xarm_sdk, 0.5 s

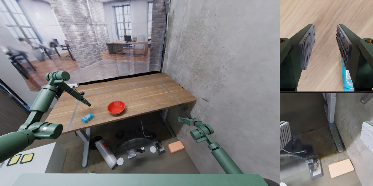R 673 -425 -69, 75 -1 -66, -2 -100 -1, 85. L 700 470 93, 28 -19 -94, -56 -83 0, 29. Base. Camera 110 1 676, 79 0 -61, 0 -100 0
right.set_servo_cartesian([673.0, -425.3, -68.8, -179.3, -48.4, -1.5])
right.set_gripper_position(850)
left.set_servo_cartesian([699.9, 470.2, 92.6, 179.8, -20.2, -33.8])
left.set_gripper_position(290)
base.move(0.0, 0.0, 0.0)

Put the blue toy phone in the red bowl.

right.set_servo_cartesian([672.9, -425.3, -69.0, -179.3, -48.4, -1.4])
left.set_servo_cartesian([673.2, 466.9, 84.8, 179.8, -20.2, -32.4])
left.set_gripper_position(850)
base.move(-0.2, 0.0, 0.0)
